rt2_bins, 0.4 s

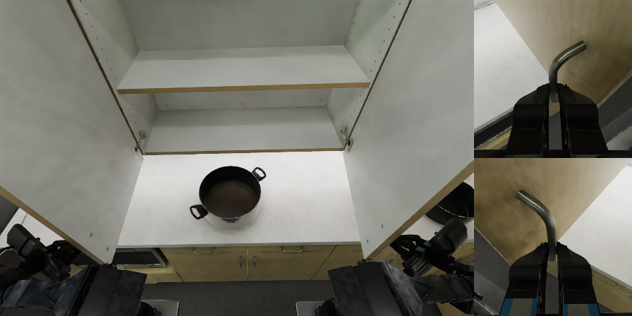R 180 -446 412, 71 43 -55, 52 -86 -1, 7. L 179 436 421, 70 -44 -57, -53 -85 0, 7. Camera -90 -21 1077, 67 1 -74, -1 -100 -3

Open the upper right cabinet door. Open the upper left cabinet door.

0 128 109 128 128 127 125 255 131 149 128 127 128 131 255
